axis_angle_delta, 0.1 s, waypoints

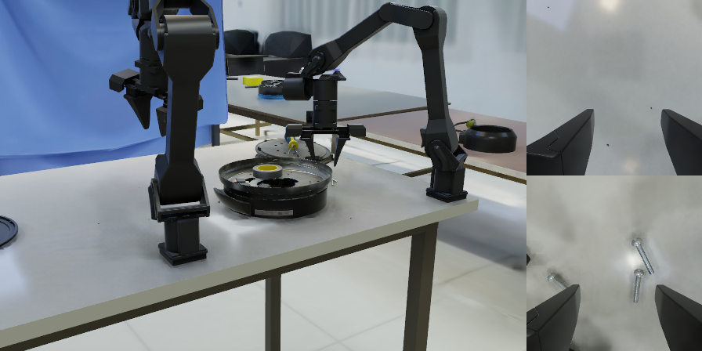R 239 -154 49, -12 6 -99, -55 -84 1, 44. L 222 269 177, 28 -4 -96, -85 -48 -22, 40. Camera -805 625 385, 83 -48 -28, -50 -86 0

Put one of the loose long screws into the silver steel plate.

right position: -2.6 -0.4 -1.7; rotation: -0.45 0.89 0.00 1.9; gripper: 4.4
left position: 0.0 -0.1 0.0; rotation: -0.86 0.47 0.20 0.3; gripper: 4.0
